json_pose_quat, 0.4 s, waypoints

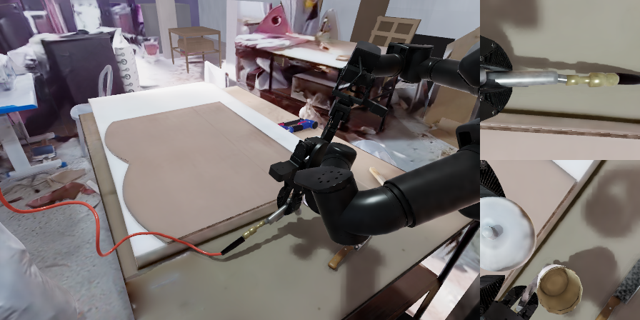R 418 -14 249, 20 25 -95, -33 93 18, 90. L 435 182 90, 18 13 -97, 95 -27 14, 21. Camera 129 820 716, 52 -67 -53, -79 -61 0
{"right": {"position": [0.418, -0.014, 0.249], "rotation": [0.121, -0.157, 0.974, 0.110], "gripper": 0.090}, "left": {"position": [0.435, 0.182, 0.090], "rotation": [0.003, 0.789, 0.603, 0.115], "gripper": 0.021}}

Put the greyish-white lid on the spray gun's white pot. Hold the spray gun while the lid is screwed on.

{"right": {"position": [0.391, 0.004, 0.254], "rotation": [0.151, -0.307, 0.933, 0.112], "gripper": 0.049}, "left": {"position": [0.437, 0.163, 0.082], "rotation": [0.005, 0.791, 0.600, 0.119], "gripper": 0.000}}
